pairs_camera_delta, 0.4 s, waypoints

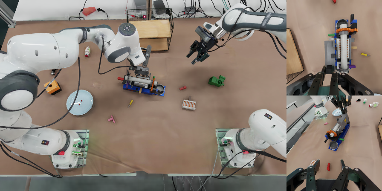R 287 -219 955, -59 60 54, -25 -77 58, 60. L -50 -185 974, 5 23 97, -22 95 -22, 16. Camera 1055, -2 -33 -94

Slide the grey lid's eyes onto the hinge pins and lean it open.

R: rotation rx=-0.1 ry=-0.1 rz=+0.1 grip=-1 | L: position x=+5 y=+0 z=-2 rotation rx=+0.1 ry=+0.0 rz=+0.1 grip=-16
